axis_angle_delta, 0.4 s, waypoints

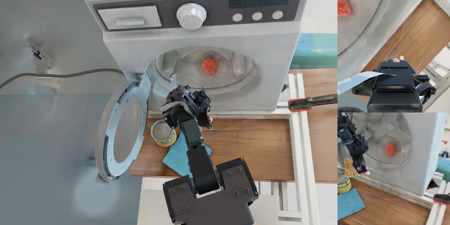R 277 77 143, 15 -16 -98, -73 -68 1, 24. Camera 0 -1 814, 38 21 -90, 10 -98 -18

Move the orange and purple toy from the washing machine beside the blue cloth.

position: -4.9 2.2 -1.6; rotation: 0.27 0.17 -0.95 33.3; gripper: 1.8
